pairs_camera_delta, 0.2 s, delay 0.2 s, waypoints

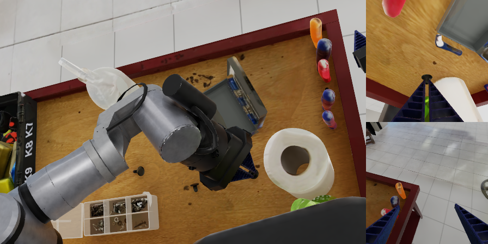R 331 -170 679, -7 -56 83, 84 -48 -25, 103. L 132 99 829, 56 34 75, 53 -84 -2, 8. Camera 860, -39 -23 -89

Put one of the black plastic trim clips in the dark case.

L: position x=-14 y=-49 z=+16 rotation rx=-0.8 ry=+0.9 rz=-0.3 grip=-8
